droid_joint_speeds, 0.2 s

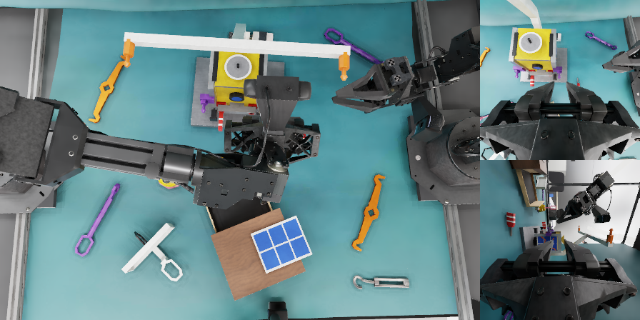R joints -66 8 71 99 87 102, 91 -199 143, -26 97 -2, 1 2 100, 25. L joints -10 36 -27 -140 -85 79, 47 -62 149, 64 -7 -77, -7 -100 3, 27. Camera -150 0 778, 20 -1 -98, -2 -100 0

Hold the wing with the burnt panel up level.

[0.00, -0.04, 0.00, -0.01, -0.04, 0.05, 0.59, 0.03, 0.03, 0.12, 0.01, 0.11, -0.01, 0.58]
